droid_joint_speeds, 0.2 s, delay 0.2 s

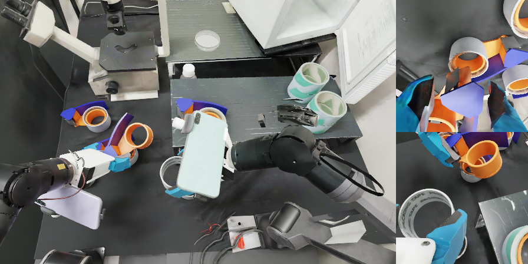R joints 41 57 -52 27 56 98, 161 -9 183, 24 61 -76, 93 -38 0, 86. L joints -14 55 -48 -2 60 -32, 259 158 122, 45 -22 -87, 47 88 2, 57. Camera -3 5 714, 45 -14 -88, -18 -98 7

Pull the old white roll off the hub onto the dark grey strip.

[-0.16, -0.11, 0.73, 0.37, -0.62, -0.66, 0.57, 0.00, 0.00, 0.00, 0.00, 0.00, 0.00, 0.83]
